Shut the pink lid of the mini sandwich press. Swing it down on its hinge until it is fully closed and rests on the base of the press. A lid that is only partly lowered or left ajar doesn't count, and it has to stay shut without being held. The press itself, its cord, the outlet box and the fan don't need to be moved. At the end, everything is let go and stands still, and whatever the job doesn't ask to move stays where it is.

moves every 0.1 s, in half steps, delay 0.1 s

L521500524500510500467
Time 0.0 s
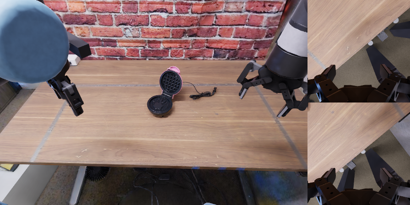C546 R568584324498600500573502432085 L444586328498600499573501432085

L541500546500520500467
L573502581500536500467
L588504598500544500483
L602506612498552500500
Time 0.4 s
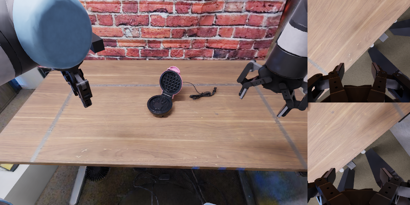C546 R568584324498600500573502432085 L452585338498600500563501422052

L604508614498552500500
L604510614498552500500
L604512616500552498500
L604514614498554498500
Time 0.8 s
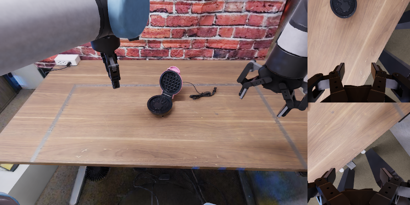C546 R568584324498600500573502432085 L473586361498600500531501405052

L604518614498554500500
L606522614498552500500
L604526614500552500500
L604530614498552500500
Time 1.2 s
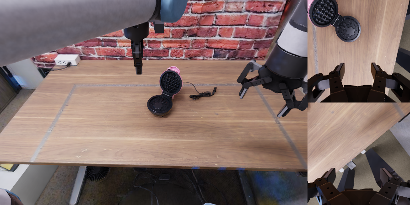C546 R568584324498600500573502432085 L489589380499600500502500400052

L602532612498554500500
L602540612498552500500
L602546610500552500500
L590550597500548500500
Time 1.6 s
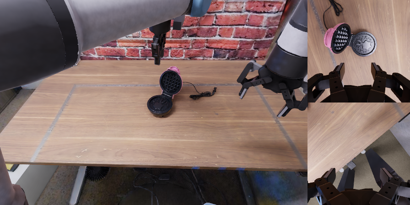C546 R568584324498600500573502432085 L508594400500600500470500405052

L581552586498544500500
L556546561498532500500
L545540546498524500500
L520524518498512500500
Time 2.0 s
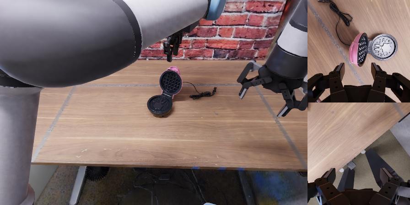C546 R568584324498600500573502432085 L522602416500600501446500416052

L511514507498506500500
L500506498
L500506498
L500506498
L500506498
L500506498
L500506498
L500506498
L500506498
L500506498
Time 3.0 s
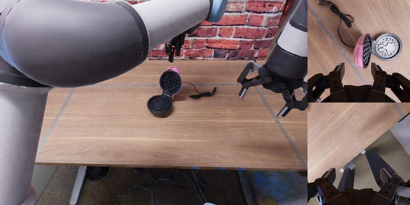C546 R568584324498600500573502432085 L523603417500600500444500417052

L500504498
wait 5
L502530498
L504556496498502502500
L502574496
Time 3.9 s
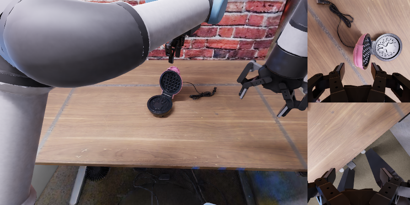C546 R568584324498600500573502432085 L523606417500600500444500417052

L500570498
L495552494504500498500
L493536491
L481510476509500493500
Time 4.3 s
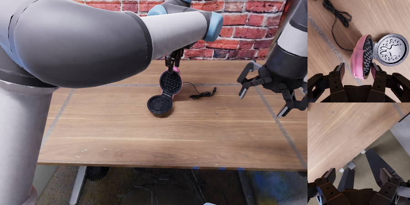C546 R568584324498600500573502432085 L523619415500600500443500418052

L474494466513500491500
L463482448521500486500
L458482442525500485500
L451492431526500483500
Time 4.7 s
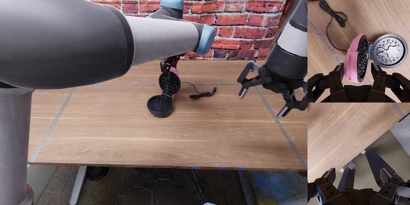C546 R568584324498600500573502432085 L517619407507599510444512418052

L451500429528500481500
L450514427528500479500
L451524431530500479500
L455536436530498479500
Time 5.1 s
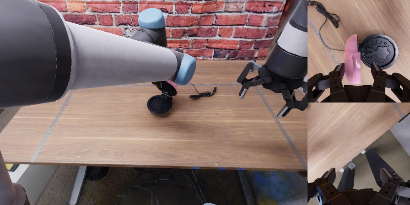C546 R568584324498600500573502432085 L508622394519595527446533422052

L458544440530498481500
L465550449528500481500
L469552457526500483500
L479550470522500484500
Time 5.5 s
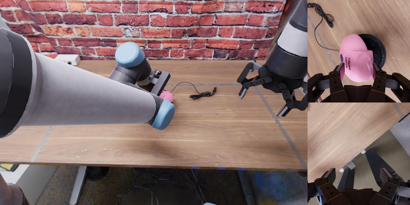C546 R568584324498600500573502432085 L502630385528587541451550429052

L484550478521500486500
L491544489517500488506
L493540493515500490506
L496530498511500493511
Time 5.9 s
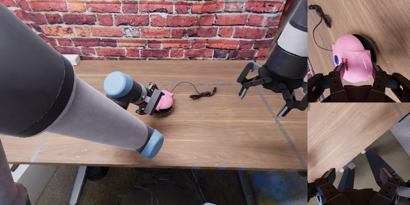C546 R568584324498600500573502432085 L500639381535578551455562436055

L498524500509500493506
L500512502504500496505
L500506502
L498500500
